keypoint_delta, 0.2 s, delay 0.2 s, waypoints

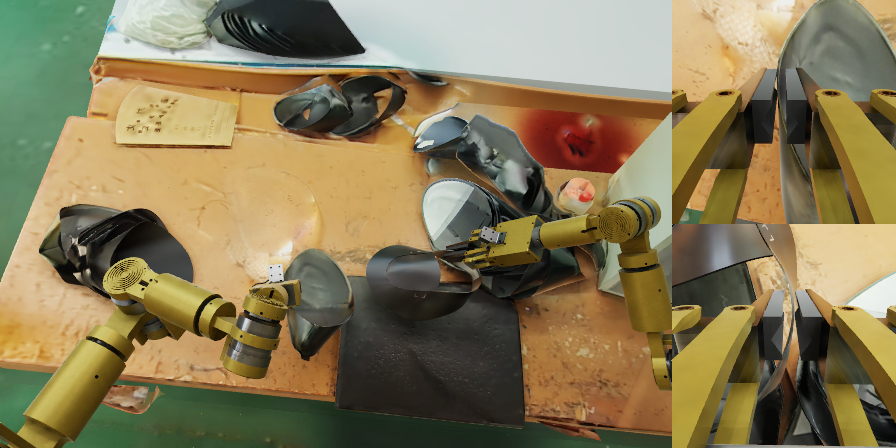R 284 1045 478, -52 82 22, 37 -2 93, 8. L -92 1033 389, -1 91 42, 99 -5 14, 6. Camera 1179, 2 88 47, 100 -2 0

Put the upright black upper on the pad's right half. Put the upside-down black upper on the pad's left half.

R570515436502500446479501433 L565507470516502491528501502
